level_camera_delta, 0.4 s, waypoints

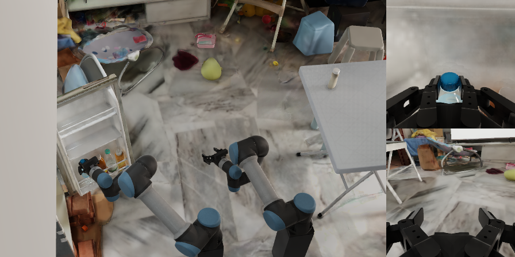R 102 2475 1891, -55 29 78, 82 5 56, 85. L -642 2281 1664, -59 38 71, 77 -2 64, 28. Camera 2800, 0 76 65, 100 0 0

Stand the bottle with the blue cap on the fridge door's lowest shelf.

R500500500500500500501 L500518500500500501472
